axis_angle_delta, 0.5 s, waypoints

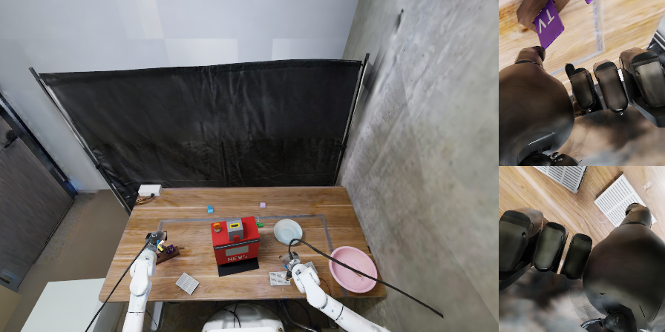R 383 -232 116, -4 -2 -100, -100 1 4, 68, tips -4 -119 247, -4 -200 248, 13 -140 144, 30 -147 140, 45 -146 122. L 548 389 144, 22 -4 -98, 88 43 18, 34, tips -41 137 239, -41 179 239, -17 145 148, 0 151 137, 18 158 128. Camera -85 -9 1340, 71 -4 -71, -5 -100 1

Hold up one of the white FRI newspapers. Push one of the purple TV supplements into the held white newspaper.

right position: -0.2 0.3 -0.3; rotation: 0.83 0.53 -0.19 0.6; gripper: 7.3; thumb: 0.0 0.0 0.0; index: 0.0 0.0 0.0
left position: 0.1 0.2 -0.6; rotation: -0.57 0.30 0.77 1.4; gripper: 3.6; index: 0.0 -0.1 0.0
